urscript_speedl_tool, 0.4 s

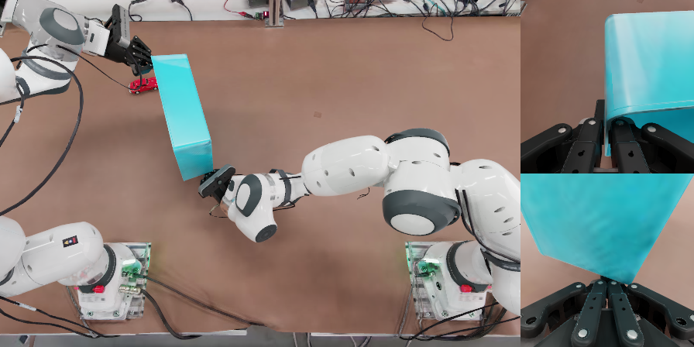R -208 996 351, -59 47 66, 75 0 67, 1. L -325 785 624, 66 74 12, 20 -2 -98, 5. Camera 1036, -2 94 33, 100 2 0

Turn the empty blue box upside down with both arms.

speedl(in_tool([0.000, 0.004, -0.004, 0.00, 0.00, 0.00]), a=5) # right
rq_move(255) # right
speedl(in_tool([-0.085, 0.007, -0.032, 0.03, 0.46, 0.03]), a=5) # left
rq_move(255) # left
